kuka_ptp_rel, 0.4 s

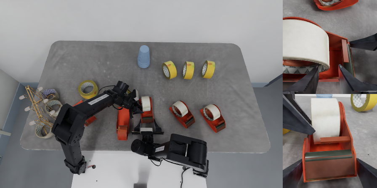R joints 74 112 33 35 69 42, 241 -43 30, 96 -1 -28, 0 -100 2, 70. L joints -30 111 69 -25 46 38, 294 -7 59, -13 -76 -64, -95 -9 31, 26. Camera 0 1 907, 42 -1 -91, 1 -100 1

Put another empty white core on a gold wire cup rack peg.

R: GRIP(54.2)
L: PTP_REL {A1 -0.23, A2 0.39, A3 0.03, A4 0.24, A5 0.02, A6 -0.33}
L: GRIP(0.0)
